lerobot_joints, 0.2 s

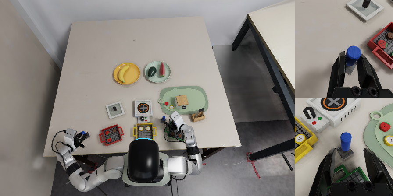R joints -2 -35 -2 -25 18 47 43, 295 -128 64, 61 60 -51, 70 -71 0, 44. L joints 29 54 44 13 -31 14 -69, 201 366 84, 79 -36 -50, -41 -91 1, 18. Camera -99 -18 1095, 47 1 -88, 1 -100 -1
{"right_j1.pos": -2.3, "right_j2.pos": -34.7, "right_j3.pos": -2.0, "right_j4.pos": -24.6, "right_j5.pos": 18.0, "right_j6.pos": 47.1, "right_j7.pos": 42.7, "right_grip.pos": 53, "left_j1.pos": 28.6, "left_j2.pos": 54.1, "left_j3.pos": 44.0, "left_j4.pos": 13.3, "left_j5.pos": -30.9, "left_j6.pos": 13.6, "left_j7.pos": -69.5, "left_grip.pos": 22}

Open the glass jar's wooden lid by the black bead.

{"right_j1.pos": 2.4, "right_j2.pos": -34.4, "right_j3.pos": -12.0, "right_j4.pos": -29.2, "right_j5.pos": 20.8, "right_j6.pos": 52.9, "right_j7.pos": 39.5, "right_grip.pos": 54, "left_j1.pos": 28.6, "left_j2.pos": 54.1, "left_j3.pos": 44.0, "left_j4.pos": 13.3, "left_j5.pos": -30.9, "left_j6.pos": 13.6, "left_j7.pos": -69.5, "left_grip.pos": 0}
